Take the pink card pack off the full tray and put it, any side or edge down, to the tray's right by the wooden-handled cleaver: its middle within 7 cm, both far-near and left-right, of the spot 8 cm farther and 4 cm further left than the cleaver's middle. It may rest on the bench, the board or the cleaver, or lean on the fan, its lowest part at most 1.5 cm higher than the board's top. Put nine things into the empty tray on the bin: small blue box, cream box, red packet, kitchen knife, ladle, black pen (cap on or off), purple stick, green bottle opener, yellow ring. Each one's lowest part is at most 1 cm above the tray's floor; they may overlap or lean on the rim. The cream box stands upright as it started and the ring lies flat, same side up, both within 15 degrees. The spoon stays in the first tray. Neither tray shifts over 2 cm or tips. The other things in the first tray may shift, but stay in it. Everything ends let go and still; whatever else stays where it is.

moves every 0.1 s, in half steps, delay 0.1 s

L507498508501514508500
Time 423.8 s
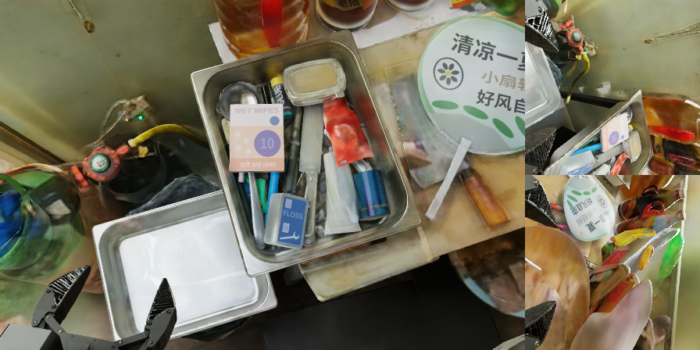C573 R671616319451558565581502559093e682628223 L462652269517557581598494483093e517631170

L517496517503526516500
L528496530502546528500
L538496538504560536500e423466481
L539496545503566540500e406462490
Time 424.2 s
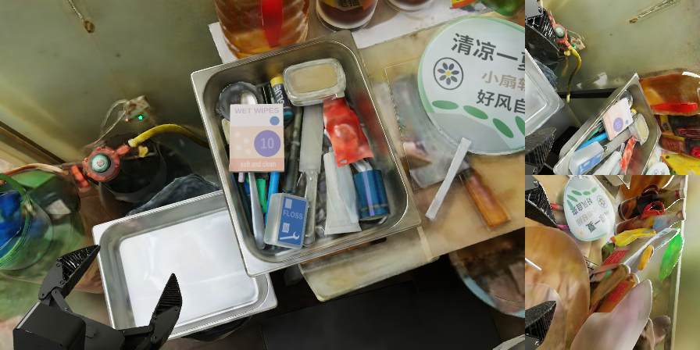C573 R671616319451558565581502559093e682628223 L467650275529558576588514455093e509628170

L541500541501568540500
L541500543503568540500
L539498545505566540500
L539500545503566540500
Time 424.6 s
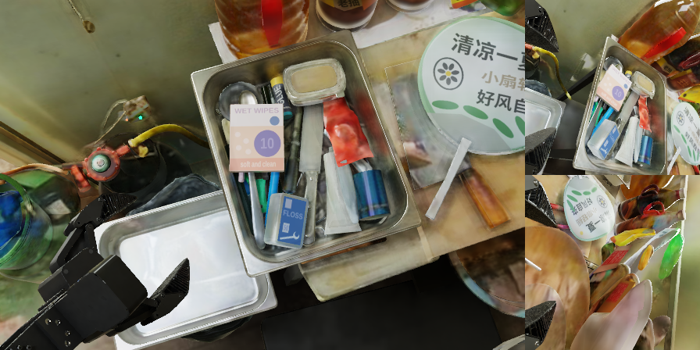C573 R671616319451558565581502559093e682628223 L474649282542566562556535425093e493623172

L539500547503568540500
L537500546505568540500
L535502546505568540500
L537506544503568542500e405428582
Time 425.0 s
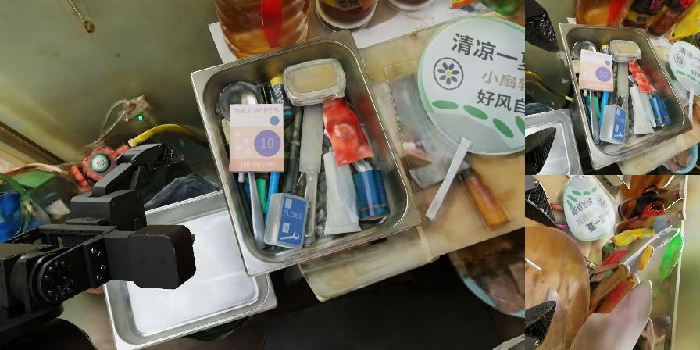C573 R671616319451558565581502559093e682628223 L482649291547577543503547412093e474616184

L537506546503568542500e408414590
L535508542503568542500
L533508542503568542500
L533510542503568542500
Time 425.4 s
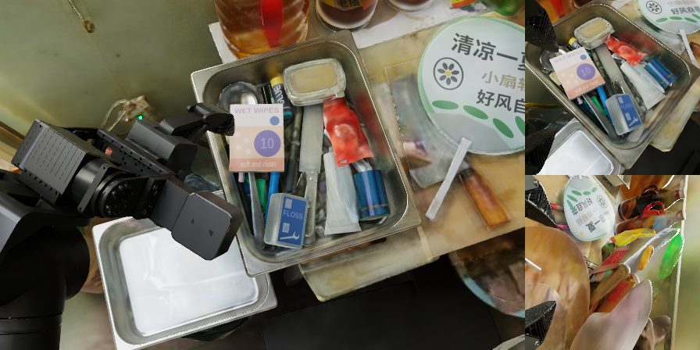C573 R671616319451558565581502559093e682628223 L491650301537590523443541429093e459602206

L533510544505568544500
L543510553507570543500
L550506559508570539500
L545506553506564534500e531498616
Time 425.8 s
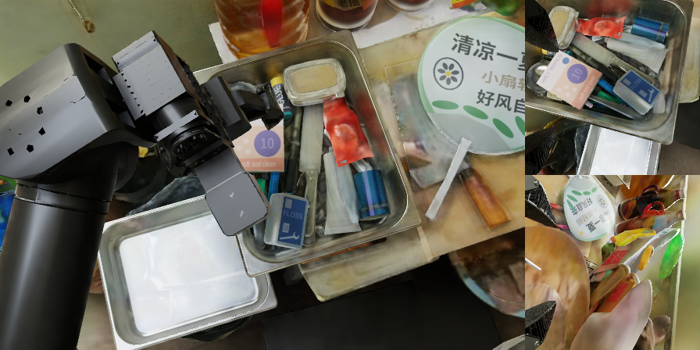C573 R671616319451558565581502559093e682628223 L496653310515598513407518467093e460603229

L541508549506558532500e528482602
L524506534504542526500
L521506523503530516500
L507502512501514508500
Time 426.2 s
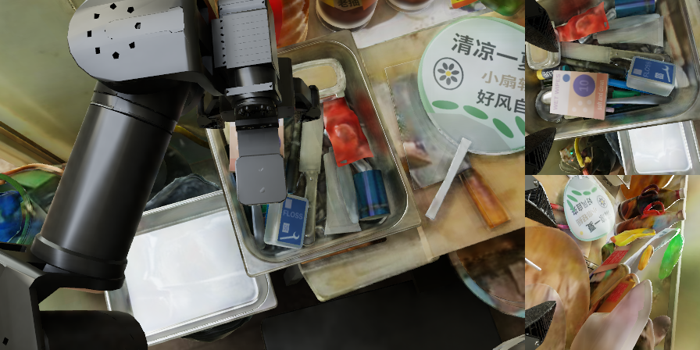C573 R671616319451558565581502559093e682628223 L502654316502599514400503497093e465602244

L504500504e497484510
Le494486502
L496500500
hold
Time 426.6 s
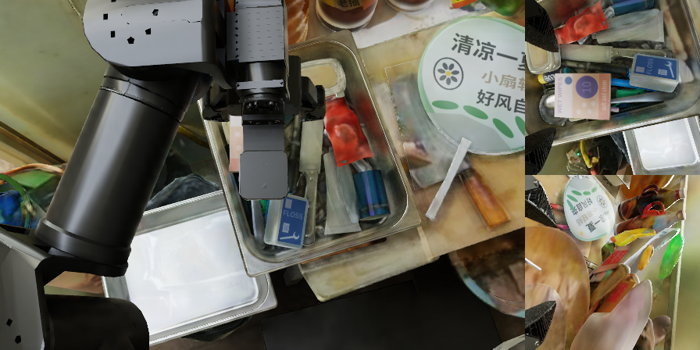C573 R671616319451558565581502559093e682628223 L503654317501599514400501501093e466601247

hold
L495524508492500501500
L491546513484500501500
L493564518480500501494
L493570520480500501494e534488558
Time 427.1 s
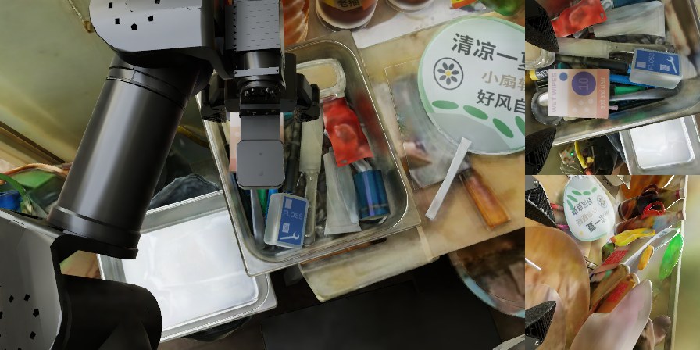C573 R671616319451558565581502559093e682628223 L501662320500600505400500501092e469601252

L497564514488500499495e522490537
L494552506
L500542500
L504534498
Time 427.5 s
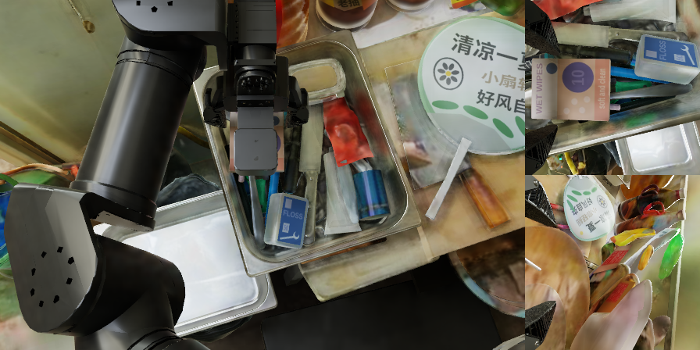C573 R671616319451558565581502559093e682628223 L500674321500600500400500501087e472601257

L504514500e498492504
L502504500e494486504
L494498502
hold
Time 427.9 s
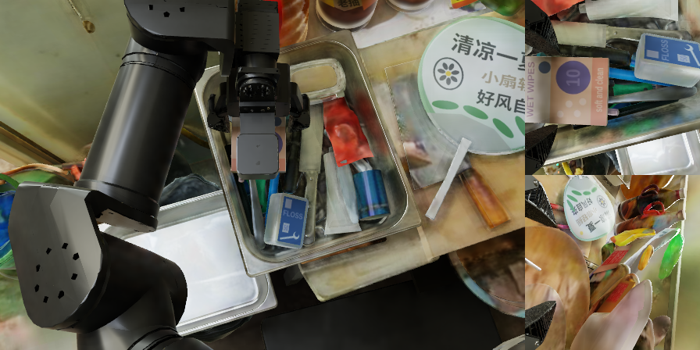C573 R671616319451558565581502559093e682628223 L501675321500600500400500501087e473602257

hold
hold
L498500500500500500481
L498500500500500500481
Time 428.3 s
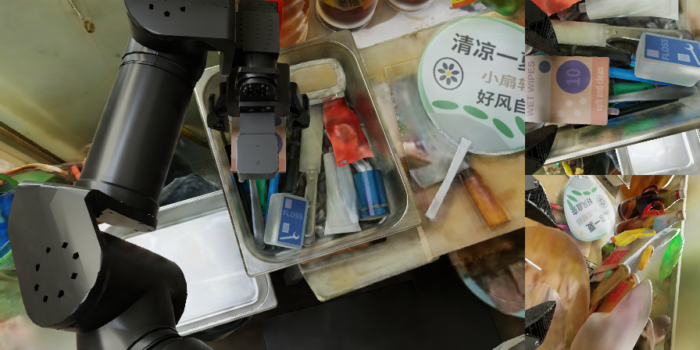C573 R671616319451558565581502559093e682628223 L501676321500600500400500501084e473601257

L498500500500500502484
L498500498500500502487
L500500498500500500487
L500500498498500500487
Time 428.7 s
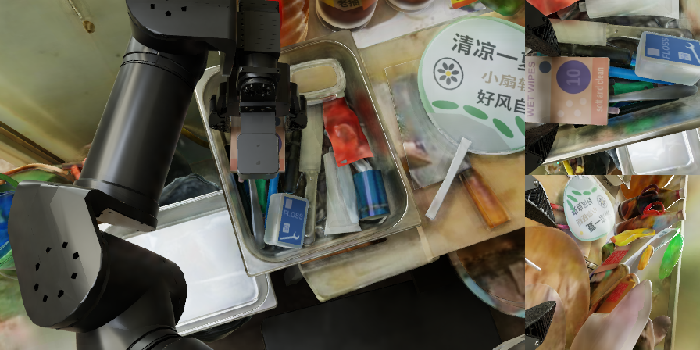C573 R671616319451558565581502559093e682628223 L501675321500600500400500501081e472601257

L500472500
L502444500
L506416506
L510406507
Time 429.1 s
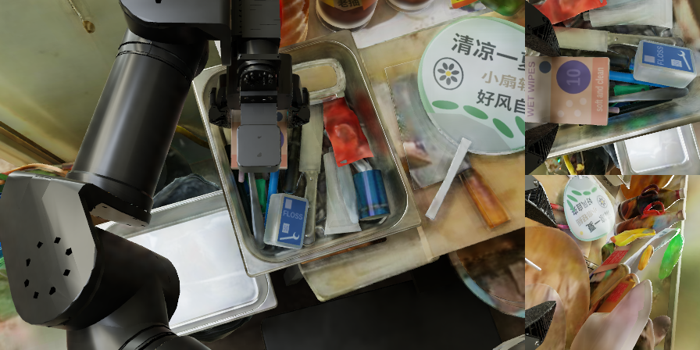C573 R671616319451558565581502559093e682628223 L502666321500600499400500500081e471596258

L512416507e479434509
L510434505e482436507
L500464502
L498490500
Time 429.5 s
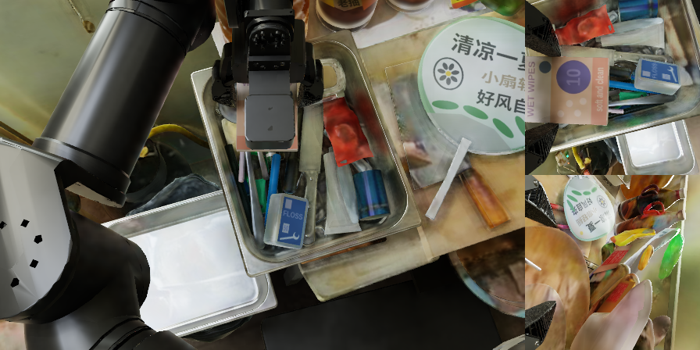C573 R671616319451558565581502559093e682628223 L504652323500600500400500501081e468587259

hold
hold
hold
L529496512508516497490
L559492522516534495490
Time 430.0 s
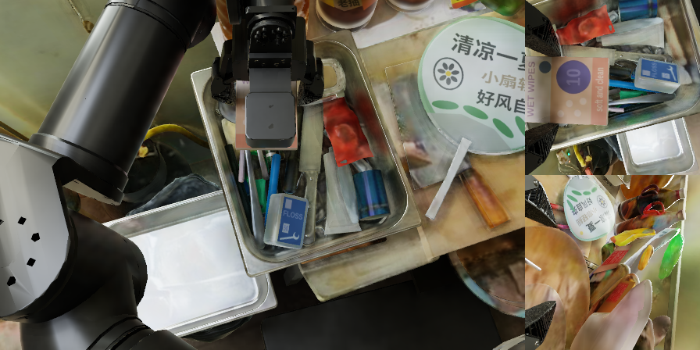C573 R671616319451558565581502559093e682628223 L505653323500600501400500504081e470587261

L606486537526554494490
L631482546533566492490
L645482547535574488490e563534548
L641482545533576486490e544500539
